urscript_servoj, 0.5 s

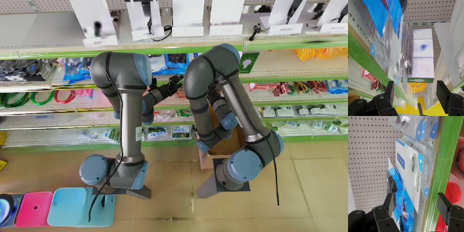R joints -55 -148 -148 100 70 94, 503 -224 79, 94 23 -25, -24 -6 -97, 60. L joints -96 -143 -126 78 47 -83, 520 -74 108, 65 -75 -13, 6 -12 99, 58. Camera -154 -33 953, 46 1 -89, -2 -100 -2
servoj([-0.9654, -2.5809, -2.5768, 1.7494, 1.2187, 1.6433]) # right
rq_move(81) # right
servoj([-1.6811, -2.4938, -2.1953, 1.3676, 0.8276, -1.4401]) # left
rq_move(87) # left

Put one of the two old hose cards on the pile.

servoj([-0.8626, -2.6634, -2.5415, 1.8951, 1.0917, 1.6168]) # right
rq_move(80) # right
servoj([-1.5595, -2.4467, -2.2417, 1.2981, 0.6450, -1.3686]) # left
rq_move(88) # left
